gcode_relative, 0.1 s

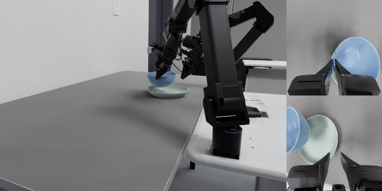R 213 -279 73, 40 32 -86, -2 -93 -35, 27. L 284 -72 101, 46 -18 -87, 3 -98 22, 4. Camera 19 751 247, 36 -90 -26, -93 -38 0

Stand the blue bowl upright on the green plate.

T1 G91 G1 X0.0 Y0.0 Z0.0 A0.0 B0.0 C0.0 S26.3
T2 G91 G1 X-5.1 Y-9.8 Z-5.1 A0.1 B0.1 C-0.3 S0.0
